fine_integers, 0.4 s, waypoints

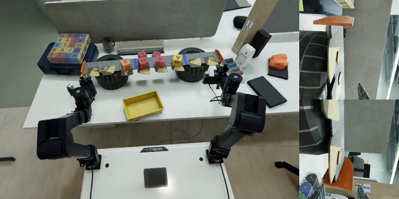R 432 -375 175, 99 5 -14, 14 0 99, 33. L 394 322 178, 99 6 -13, 13 1 99, 33. Camera -197 9 858, 55 0 -84, -4 -100 -3
43187,-37476,17533,12882,13550,11791,3267,39397,32206,17829,12707,13533,11814,3314

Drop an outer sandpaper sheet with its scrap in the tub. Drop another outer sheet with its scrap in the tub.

45833,-37419,15589,12896,13537,11820,3180,42069,32341,15418,12699,13540,11813,3228
